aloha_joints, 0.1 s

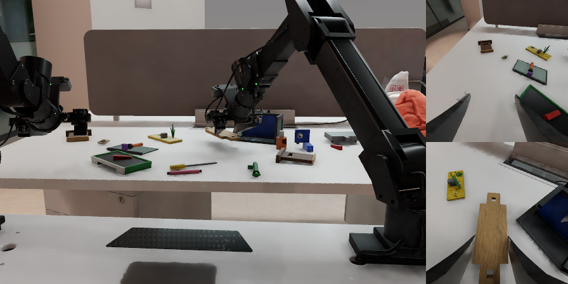R joints 23 138 109 -14 -7 -5, 576 -40 46, 61 39 -69, 52 -86 -3, 55. L joints 6 81 24 31 -2 -1, 378 338 82, 88 9 -47, 12 -99 2, 78. Camera -474 -85 264, 97 8 -23, 8 -100 0
[0.111, 1.421, 0.422, 0.545, -0.034, -0.016, 0.90, 0.393, 2.405, 1.897, -0.236, -0.126, -0.088, 0.63]

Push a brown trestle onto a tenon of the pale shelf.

[0.131, 1.688, 0.745, 0.410, -0.078, -0.063, 0.85, 0.348, 2.180, 1.539, 0.035, -0.280, -0.092, 0.17]
